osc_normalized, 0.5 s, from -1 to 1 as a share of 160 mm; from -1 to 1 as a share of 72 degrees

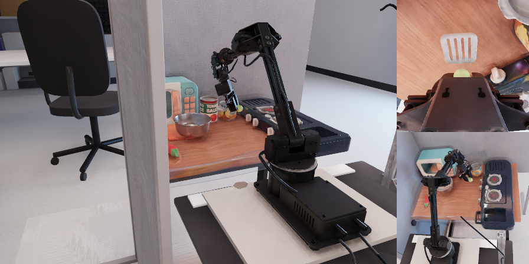R 406 -64 76, -21 -28 -94, 79 -61 0, 21. Camera -435 338 366, 88 -29 -38, -31 -95 0

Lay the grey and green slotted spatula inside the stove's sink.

[-0.479, -0.388, 0.076, 0.005, 0.018, 0.215, 1.00]
